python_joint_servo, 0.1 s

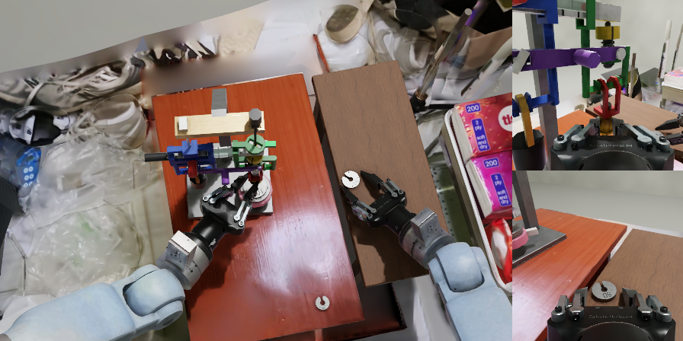R joints -69 62 19 72 16 5 -23, 474 -241 11, 76 43 -50, 50 -87 1, 50. L joints 23 -52 64 -88 -48 -21 -21, 473 -40 138, 70 -66 -26, -68 -73 0, 18. Camera 108 6 1352, 30 -4 -95, -13 -99 0
right.servo_j([-1.199, 1.077, 0.324, 1.257, 0.280, 0.085, -0.401])
right.gripper.move(0.050)
left.servo_j([0.407, -0.904, 1.114, -1.541, -0.832, -0.365, -0.375])
left.gripper.move(0.018)

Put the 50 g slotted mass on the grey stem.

right.gripper.move(0.045)
left.gripper.move(0.000)
